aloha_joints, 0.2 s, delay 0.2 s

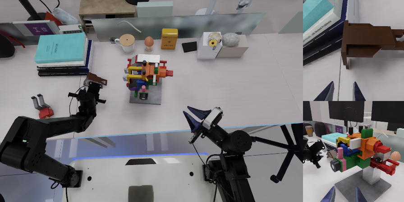R joints 5 21 16 8 -42 3, 219 -178 246, 71 71 1, 71 -71 -3, 24. L joints -14 101 33 41 -32 25, 415 279 64, 87 30 -40, -1 -79 -61, 22. Camera 32 -29 793, 39 -3 -92, -4 -100 1
[-0.250, 1.757, 0.570, 0.716, -0.560, 0.443, 0.25, 0.093, 0.374, 0.276, 0.139, -0.730, 0.050, 0.27]

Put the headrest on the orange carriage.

[-0.197, 1.880, 0.663, 0.764, -0.513, 0.470, 0.25, 0.093, 0.375, 0.276, 0.140, -0.730, 0.050, 0.28]
